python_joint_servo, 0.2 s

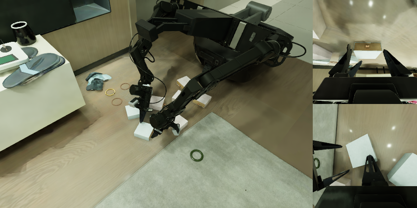R joints 39 134 -121 -32 -17 -8, 462 21 61, 55 34 -76, 13 -94 -32, 0. L joints -22 118 -111 -3 -1 -124, 445 120 50, 20 -37 -91, 88 48 0, 86. Camera 862 617 948, -45 -52 -73, -76 65 0
right.servo_j([0.673, 2.338, -2.111, -0.555, -0.297, -0.134])
right.gripper.move(0.000)
left.servo_j([-0.379, 2.057, -1.944, -0.047, -0.012, -2.157])
left.gripper.move(0.086)

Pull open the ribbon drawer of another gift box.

right.servo_j([0.653, 2.397, -2.228, -0.489, -0.283, -0.128])
left.servo_j([-0.369, 2.172, -2.160, 0.062, -0.026, -2.140])
left.gripper.move(0.044)
